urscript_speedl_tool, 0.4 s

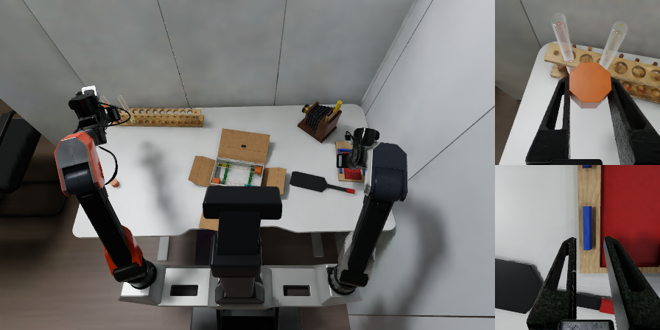R 364 916 503, 3 90 42, 100 0 -7, 19. L -523 776 659, -23 48 84, 97 2 25, 27. Camera 986, -1 88 48, 100 1 0

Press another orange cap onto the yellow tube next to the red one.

speedl(in_tool([0.000, 0.000, 0.000, 0.00, 0.00, 0.00]), a=5) # right
rq_move(201) # right
speedl(in_tool([0.026, 0.039, 0.073, 0.00, 0.05, 0.00]), a=5) # left
rq_move(255) # left
